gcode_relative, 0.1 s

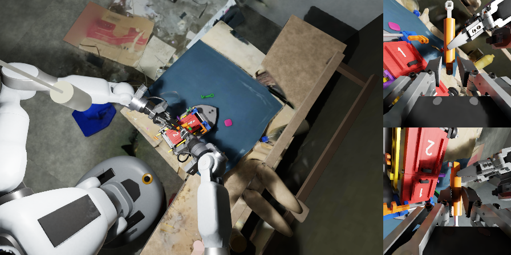R 501 85 166, 2 70 -71, -32 68 66, 18. L 483 98 153, 36 -90 -23, -64 -42 64, 28. Camera 463 -40 1087, 8 11 -99, 81 -59 0

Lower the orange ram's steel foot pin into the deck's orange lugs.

T1 G91 G1 X0.0 Y0.0 Z0.0 A0.0 B0.0 C0.0 S0.0
T2 G91 G1 X-3.1 Y5.5 Z1.3 A-0.2 B0.0 C-0.1 S28.8
